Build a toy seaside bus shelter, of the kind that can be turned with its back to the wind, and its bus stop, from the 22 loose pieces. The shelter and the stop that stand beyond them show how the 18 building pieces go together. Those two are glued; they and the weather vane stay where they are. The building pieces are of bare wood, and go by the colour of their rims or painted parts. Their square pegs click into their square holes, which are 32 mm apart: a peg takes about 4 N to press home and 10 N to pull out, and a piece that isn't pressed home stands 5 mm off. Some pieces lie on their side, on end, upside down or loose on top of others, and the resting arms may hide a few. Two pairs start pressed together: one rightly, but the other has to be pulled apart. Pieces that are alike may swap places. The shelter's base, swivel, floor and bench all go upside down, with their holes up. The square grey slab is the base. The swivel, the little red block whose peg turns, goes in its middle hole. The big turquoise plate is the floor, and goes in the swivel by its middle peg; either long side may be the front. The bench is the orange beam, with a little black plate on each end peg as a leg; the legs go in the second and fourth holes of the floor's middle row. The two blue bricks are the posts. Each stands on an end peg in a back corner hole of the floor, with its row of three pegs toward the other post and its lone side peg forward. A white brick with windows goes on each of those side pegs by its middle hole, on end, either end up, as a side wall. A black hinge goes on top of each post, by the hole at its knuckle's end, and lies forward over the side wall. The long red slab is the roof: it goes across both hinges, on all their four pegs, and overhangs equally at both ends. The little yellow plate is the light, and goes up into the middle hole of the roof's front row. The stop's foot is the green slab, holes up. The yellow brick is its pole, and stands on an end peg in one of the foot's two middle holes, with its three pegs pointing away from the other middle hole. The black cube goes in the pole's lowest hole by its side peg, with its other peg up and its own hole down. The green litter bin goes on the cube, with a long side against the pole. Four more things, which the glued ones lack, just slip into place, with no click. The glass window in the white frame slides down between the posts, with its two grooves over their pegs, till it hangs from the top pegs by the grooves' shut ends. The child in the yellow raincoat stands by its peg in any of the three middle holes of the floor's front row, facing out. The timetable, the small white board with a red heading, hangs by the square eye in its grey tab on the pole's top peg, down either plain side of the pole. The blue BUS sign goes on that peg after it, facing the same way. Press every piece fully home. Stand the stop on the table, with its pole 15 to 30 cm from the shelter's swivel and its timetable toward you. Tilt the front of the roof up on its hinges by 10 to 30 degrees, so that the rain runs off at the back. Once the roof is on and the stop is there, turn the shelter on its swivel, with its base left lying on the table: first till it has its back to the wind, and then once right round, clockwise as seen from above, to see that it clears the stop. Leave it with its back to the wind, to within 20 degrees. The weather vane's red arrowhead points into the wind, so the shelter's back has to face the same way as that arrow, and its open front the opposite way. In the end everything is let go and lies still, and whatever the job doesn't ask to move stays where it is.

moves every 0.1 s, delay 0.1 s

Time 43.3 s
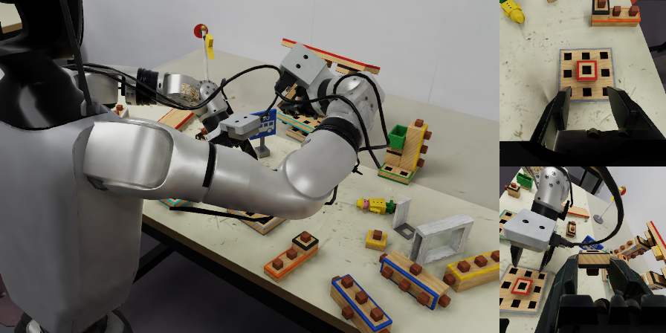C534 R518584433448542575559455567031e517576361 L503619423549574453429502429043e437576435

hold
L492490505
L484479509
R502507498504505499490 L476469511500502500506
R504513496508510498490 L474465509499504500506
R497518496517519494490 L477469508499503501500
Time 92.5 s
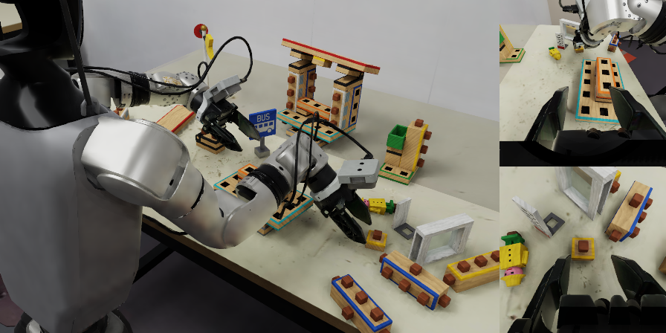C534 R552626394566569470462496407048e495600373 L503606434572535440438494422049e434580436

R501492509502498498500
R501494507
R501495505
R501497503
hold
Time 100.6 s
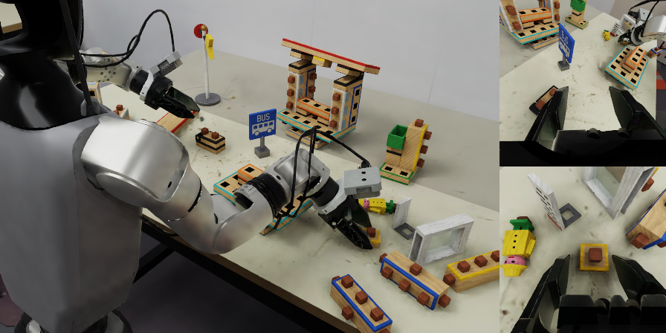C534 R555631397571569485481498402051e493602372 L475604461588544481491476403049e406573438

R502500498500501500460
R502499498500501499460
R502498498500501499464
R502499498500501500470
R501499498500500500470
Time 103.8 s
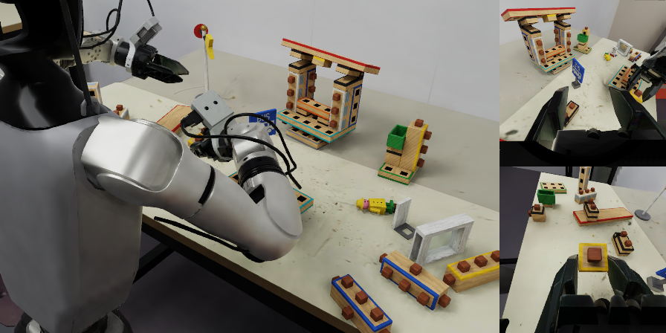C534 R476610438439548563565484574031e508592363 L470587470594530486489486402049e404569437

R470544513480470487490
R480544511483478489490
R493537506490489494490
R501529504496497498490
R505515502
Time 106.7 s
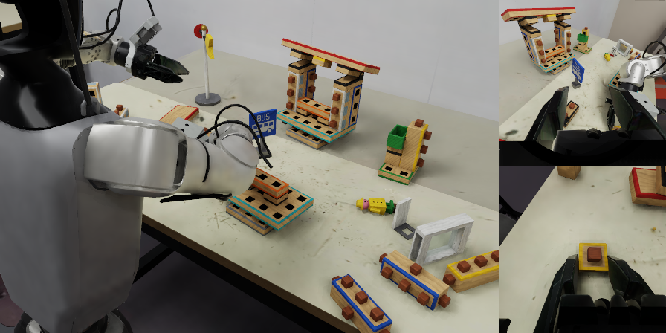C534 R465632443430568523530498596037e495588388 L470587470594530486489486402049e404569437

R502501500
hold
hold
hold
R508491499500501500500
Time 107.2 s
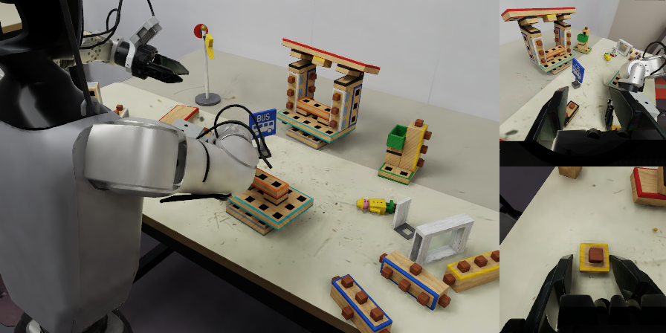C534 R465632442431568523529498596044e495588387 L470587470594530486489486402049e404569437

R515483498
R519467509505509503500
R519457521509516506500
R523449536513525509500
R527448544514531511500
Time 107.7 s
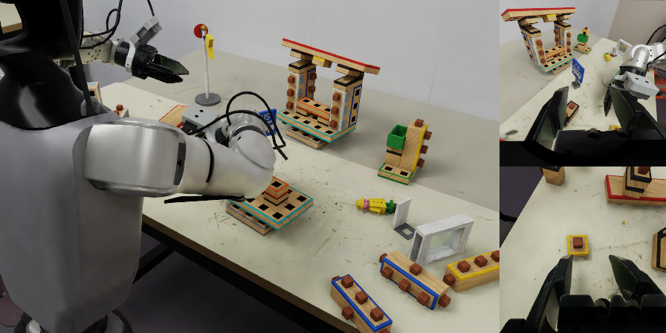C534 R473623446434566536542493590044e501586384 L470587470594530486489486402049e404569437

R537449548515537511500
R544452546514540511500
R553456539513543510496
R559459533512544510500
R564465522510544510489
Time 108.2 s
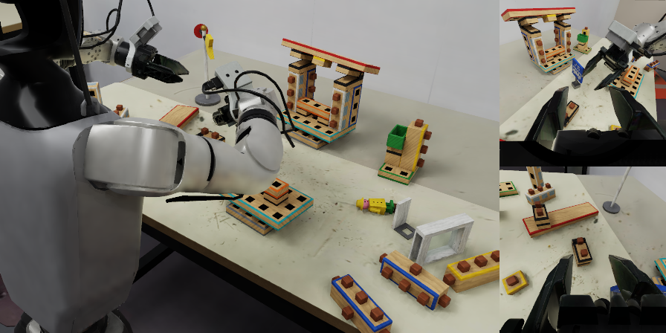C534 R489606463457550575582487555043e503584384 L470587470594530486489486402049e404569437

R570472514507545511490
R573480502505546510484
R573488494503546511488
R572497481501546510483
R569508472498545511488
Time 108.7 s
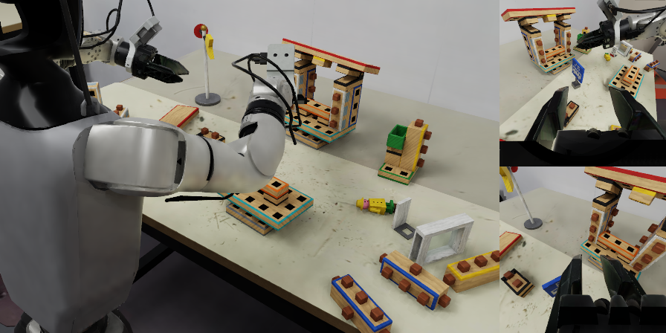C534 R523597467518540590598498481019e503583385 L470587470594530486489486402049e404569437

R561514462496543511491
R555522455494542512500
R545528449491539511493
R538532446490538511500
R528534445488534511500
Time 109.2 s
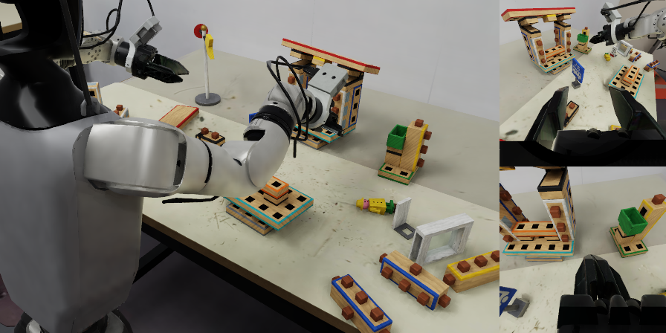C534 R547606449561554558566506425000e501585384 L470587470594530486489486402049e404569437

R521535445488531511500
R513533452489524509500
R507531461491519507500
R504525475494512504500e495506500
R503521486496508502500
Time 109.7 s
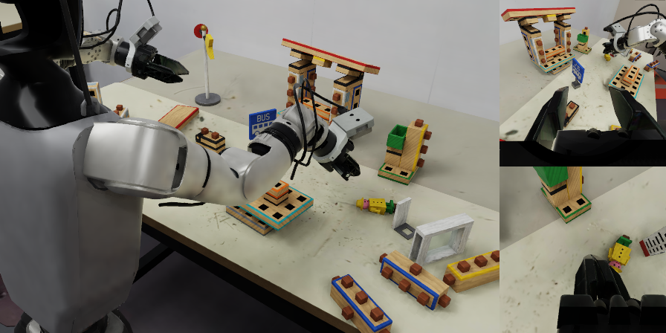C534 R554621428567571521531499405000e500588383 L470587470594530486489486402049e404569437

R504510492498504499500
R504502497
R503495501500500497500
R502496501
R502496501
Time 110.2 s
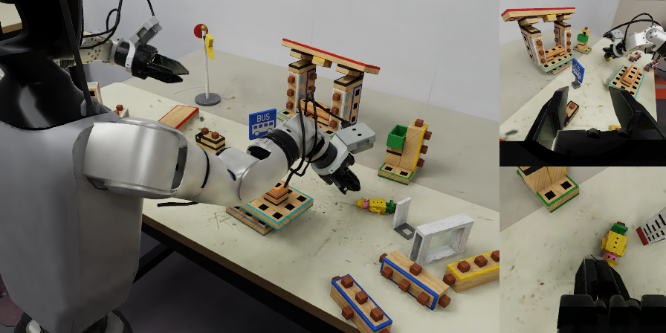C534 R554626425566573516526497403000e499589383 L470587470594530486489486402049e404569437

R502495502
R502496502
R501496502
R501497502
R500498501
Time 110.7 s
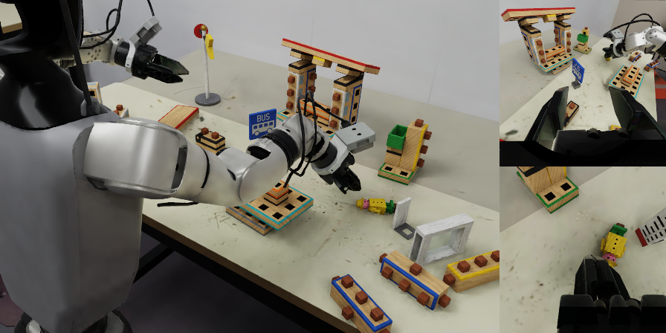C534 R555626425567573515526497403000e499589383 L470587470594530486489486402049e404569437

hold
hold
hold
hold
R500506499
R500511499
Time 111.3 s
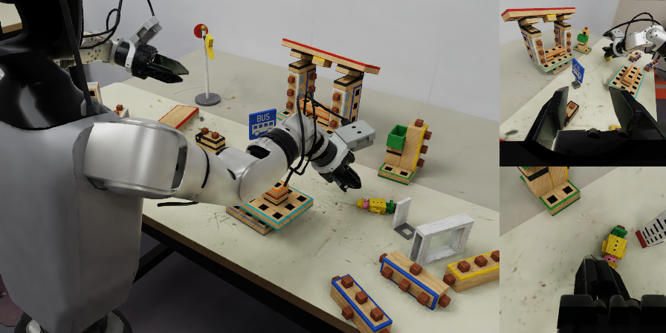C534 R555625426568572516526497404000e499589383 L470587470594530486489486402049e404569437

R501515498
R501516497
R500515497
R501513497
R500509493
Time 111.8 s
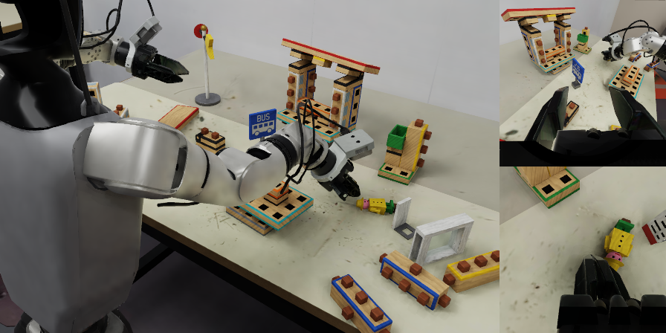C534 R555630425567572516526497404000e499589383 L470587470594530486489486402049e404569437

R500505489
R501500488
R500499488
R501499487
R503499486
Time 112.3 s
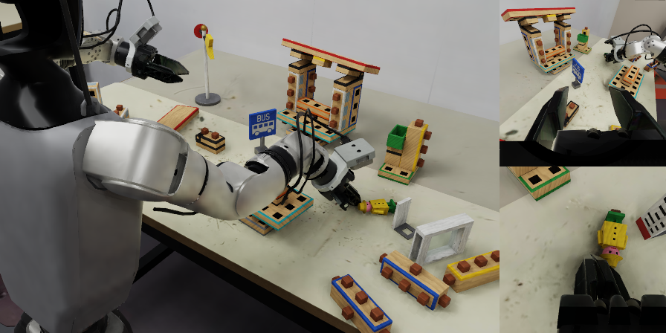C534 R555632421568572516526496404000e498593380 L470587470594530486489486402049e404569437

R505499487
R506500487
R503493493
R501487497
R500482498
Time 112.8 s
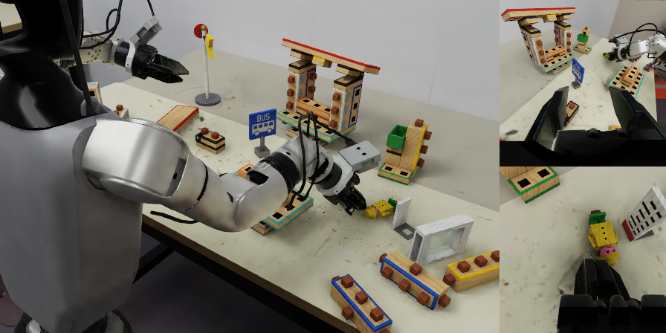C534 R556630417568572516527496404000e499595377 L470587470594530486489486402049e404569437

R502478497
R502484497
R502493497
R501499498
hold
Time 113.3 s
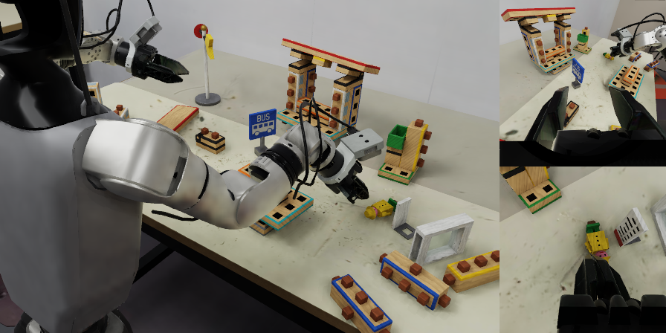C534 R556624417568572516527496404000e499595377 L470587470594530486489486402049e404569437

hold
hold
hold
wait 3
R497490498501500499500
R494481496501499498500
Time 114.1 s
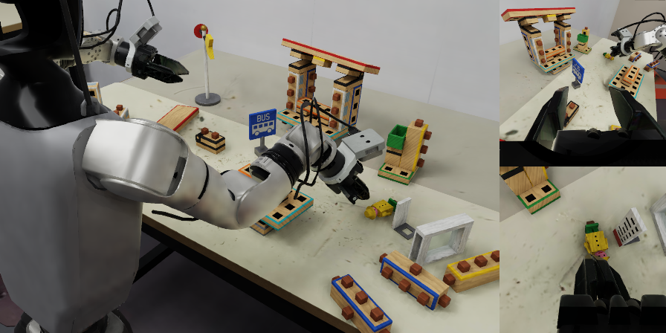C534 R557624416568572516526496404000e499595376 L470587470594530486489486402049e404569437

R499489490504495491519
R504504484506491486519
R501508487508485481538
R494502496509481480527
R497503506507484485514
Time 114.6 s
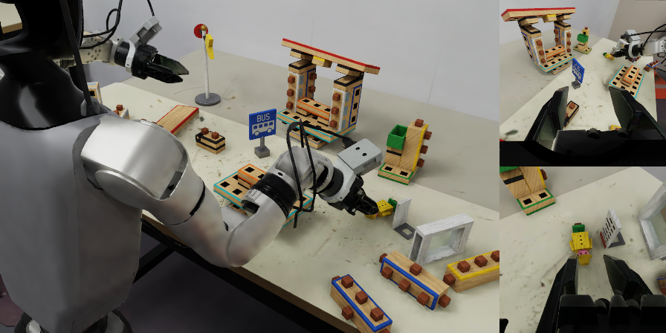C534 R556624410576559528536498407036e497602365 L470587470594530486489486402049e404569437

R504505511505489491500
R507506508503495496500
R504506501
R502502499
R502501497
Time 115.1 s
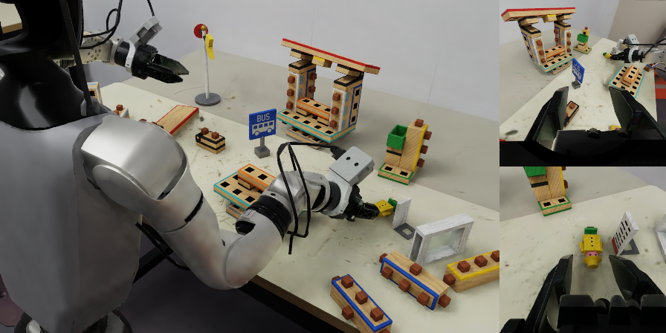C534 R557626413577549542548499412043e496604359 L470587470594530486489486402049e404569437

R502501497
R501501497
R501502497
R501501497
R501502498
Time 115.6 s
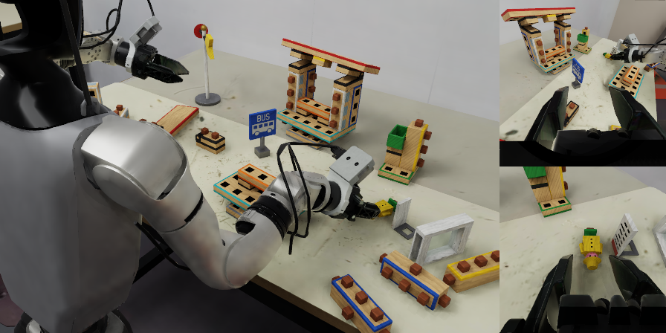C534 R557625413577548542548499412043e496604359 L470587470594530486489486402049e404569437

R500502498
hold
hold
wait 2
R506504504
R513508508
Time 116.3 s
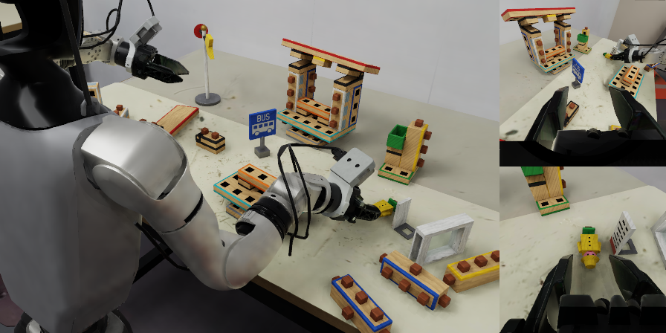C534 R557626412577549541548499412043e496604358 L470587470594530486489486402049e404569437

R518512510
R519512510
R514511508
R510509506
R506504503
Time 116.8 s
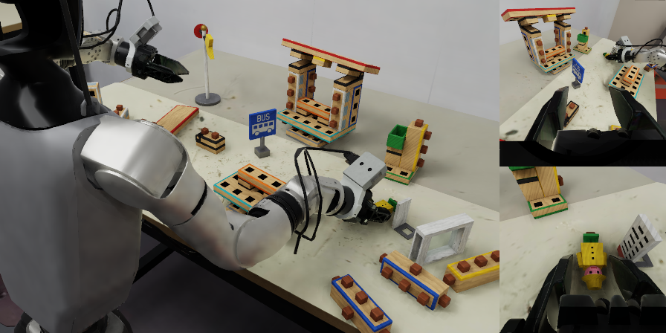C534 R564631416577549541547499412043e499601364 L470587470594530486489486402049e404569437

R503501502
R501498502499499499460
R501497503500499499460
R501497503500499499464
R501497503500499499464
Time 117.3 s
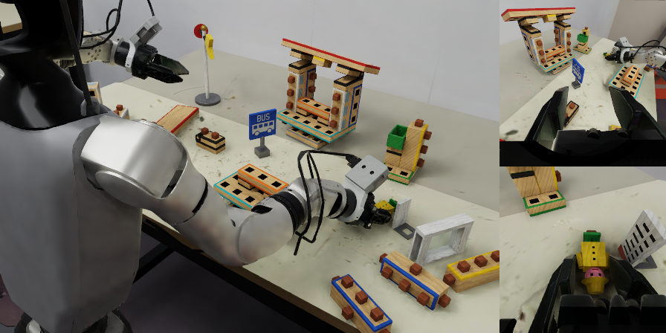C534 R564632416577549541547499412036e500600365 L470587470594530486489486402049e404569437

R501497502500499499464
R500498502
R500499501
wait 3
R498487500498498499490
R496474500497496497490
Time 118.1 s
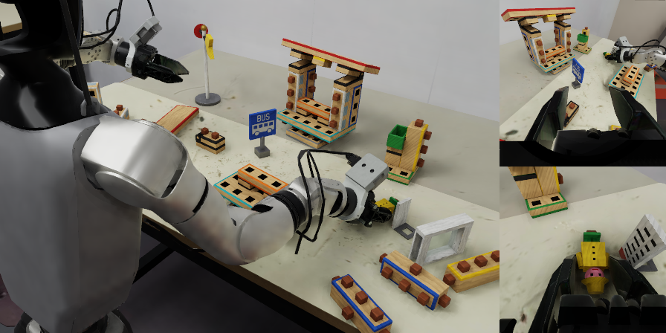C534 R565631416577549541548498412036e500600365 L470587470594530486489486402049e404569437

R486459499488486491490
R476453498481478487490
R467452499474470482490
R461457501472466481490
R460467500469465480490
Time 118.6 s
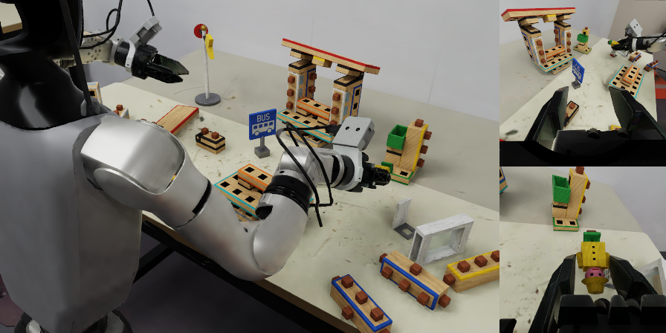C534 R560612416574544551565473429036e505598357 L470587470594530486489486402049e404569437

R460473499469465480490
R461478498470466481490
R463479498471466480490
R464485497470466480490
R466488497471466479490
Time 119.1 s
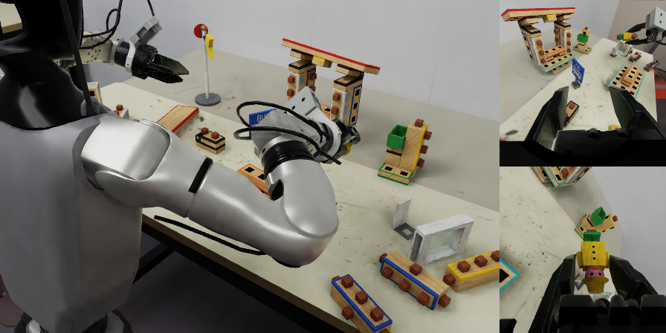C534 R542596416554551567568427501036e516577345 L470587470594530486489486402049e404569437

R466493497471466479490
R468497496471466479490
R469502496470466478490
R470505496470466477490
R471509496471466476490
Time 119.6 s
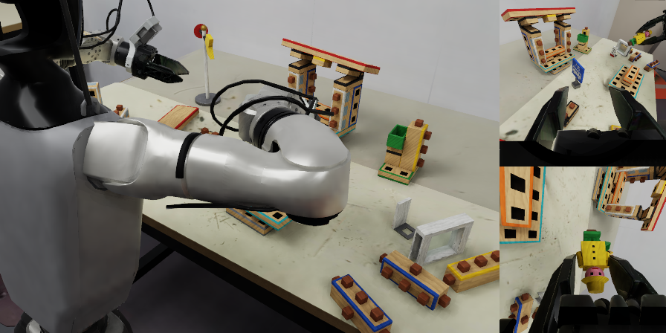C534 R528592415537565567530424558036e517559342 L470587470594530486489486402049e404569437

R473511495471466476490
R473515496472466476490
R473517497472466476490
R476521496474469477490
R480522497476471479490
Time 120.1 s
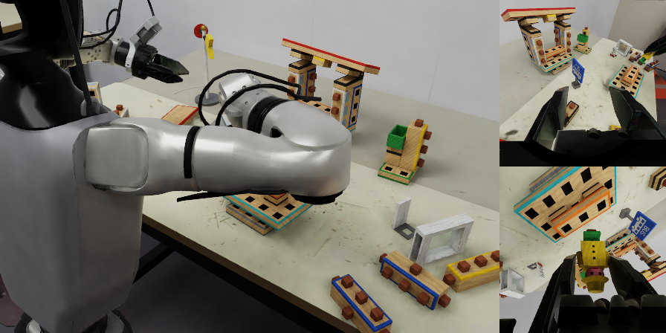C534 R511597413527581552464459584036e519558348 L470587470594530486489486402049e404569437

R485525497480477483490
R488527498483481485490
R494526499489489490490
R499523501495494494490
R503514502499500497490
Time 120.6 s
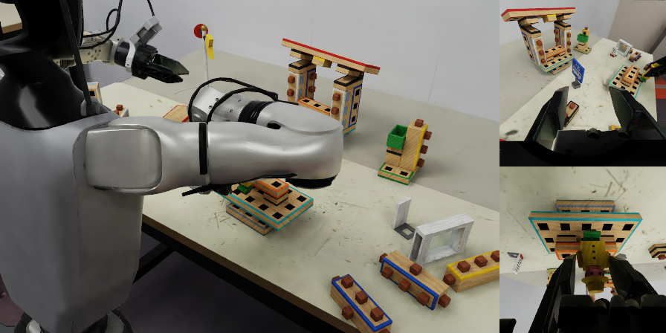C534 R502610411531588537426498568036e519563360 L470587470594530486489486402049e404569437

R503506503
R503500504
R503500503
R502500503
R502500503
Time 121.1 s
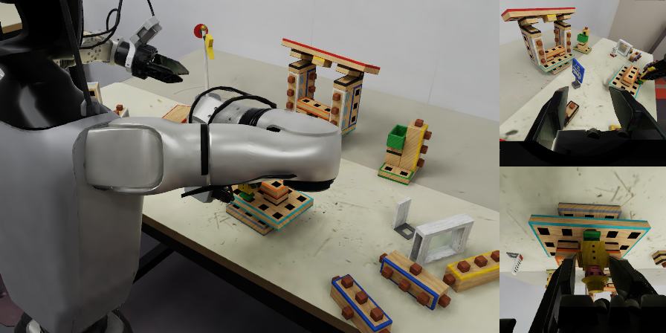C534 R503612411533587536426501567036e519564361 L470587470594530486489486402049e404569437

R502499503
R501498502
hold
hold
hold
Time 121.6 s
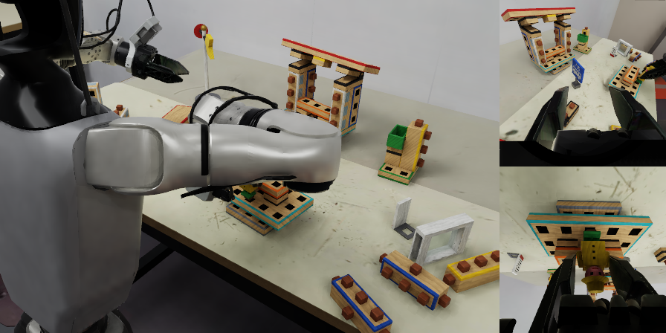C534 R503612412533587536427499568036e519565361 L470587470594530486489486402049e404569437

hold
R500502499
R501503499
R501503499
R502502500
R502502500
R501503499e500493501
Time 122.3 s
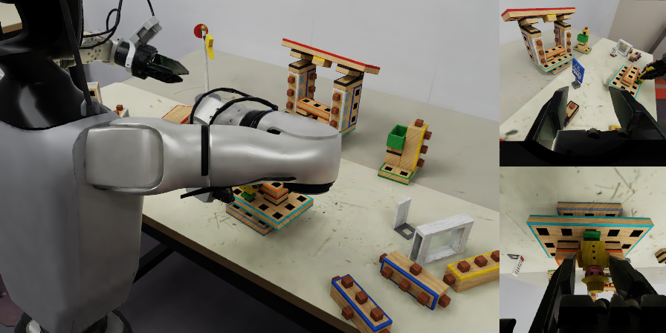C534 R503613412533587536427499569036e519565361 L470587470594530486489486402049e404569437

R501503499e500492502
R501503499
R500505498
R500504499
R500503500
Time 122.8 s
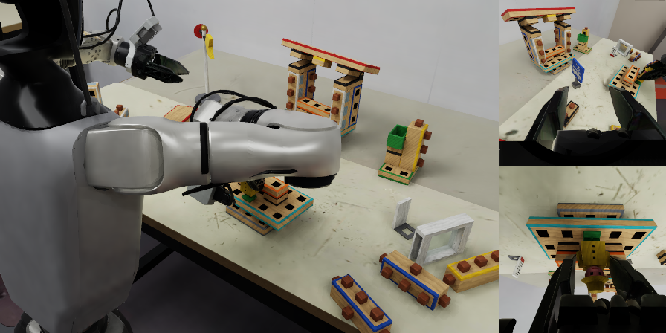C534 R504614411533587536428499569036e519564362 L470587470594530486489486402049e404569437

R500502500
hold
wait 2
R500503499
R500506499
R500505499
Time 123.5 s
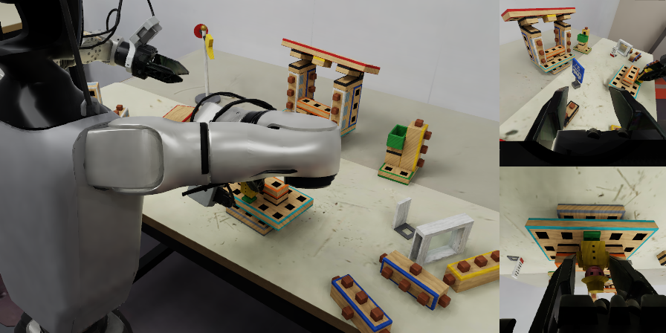C534 R504615411533587536427500569036e519564362 L470587470594530486489486402049e404569437

R500504499
R500503499
R500503499
R499503498
R499503498
R499502498
R499502498
R499503498
R500502498
R500502499
